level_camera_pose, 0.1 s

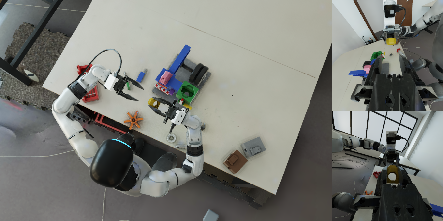R -48 1097 290, -89 -18 42, 46 -28 84, 29. L -104 1109 328, 88 19 -43, -46 28 -84, 43. Camera 1398, 0 97 23, 100 0 0
R488774322411482542546472584029 L474777332588519457454528416043

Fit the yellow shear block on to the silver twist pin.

R488774323411482542546472584000 L474777332588519457454528416044
